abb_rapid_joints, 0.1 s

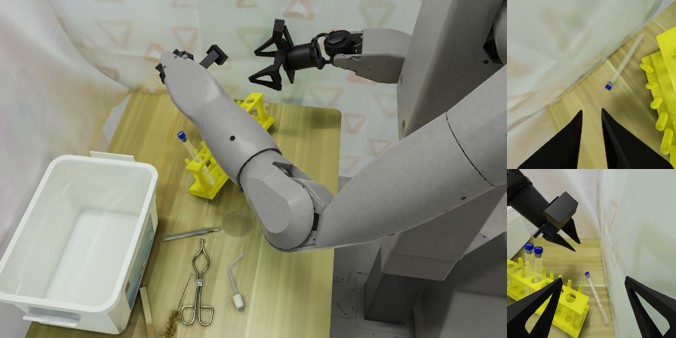R joints 32 -5 -3 126 -4 -25 0, 439 -261 184, 94 -3 -35, -2 -100 3, 89. L joints 43 10 -61 -71 -22 3 63, 583 -212 134, -1 -59 -81, -76 53 -38, 26. Camera 318 697 1002, 8 -61 -79, -99 -13 0
T_ROB_R: MoveAbsJ [31.7,-4.6,-3.2,126.4,-3.6,-25.3,-0.3], vmax, fine, tool0;
T_ROB_R: g_MoveTo 89.3;
T_ROB_L: MoveAbsJ [43.3,9.6,-60.8,-71.1,-22.5,2.9,62.5], vmax, fine, tool0;
T_ROB_L: g_MoveTo 26.2;

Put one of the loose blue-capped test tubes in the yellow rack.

T_ROB_R: MoveAbsJ [31.8,-4.7,-3.4,126.3,-3.8,-25.1,-0.1], vmax, fine, tool0;
T_ROB_L: MoveAbsJ [43.0,9.6,-60.6,-71.0,-22.8,3.4,62.2], vmax, fine, tool0;
T_ROB_L: g_MoveTo 26.9;
